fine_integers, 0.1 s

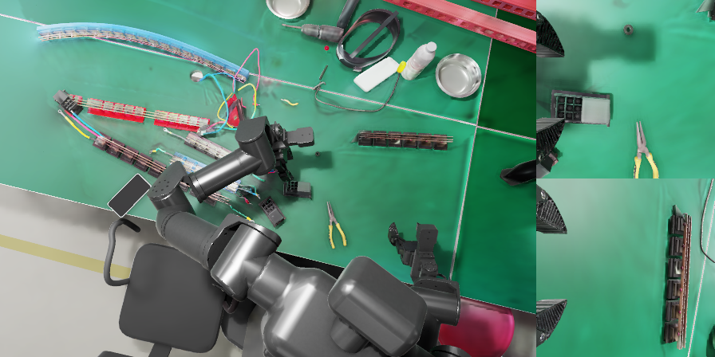R 325 -145 132, 52 28 -81, 52 -85 4, 69. L 288 266 114, -5 -43 -90, -80 -53 30, 63. Camera 77 220 1512, 10 6 -99, 54 -84 1
32501,-14548,13153,-27593,-8017,-9102,6862,28831,26567,11433,24209,-12191,2193,6335

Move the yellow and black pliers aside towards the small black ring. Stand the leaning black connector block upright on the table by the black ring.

30293,-11583,12285,-27533,-8601,-8399,6804,28462,25451,10812,23970,-12585,1464,6237
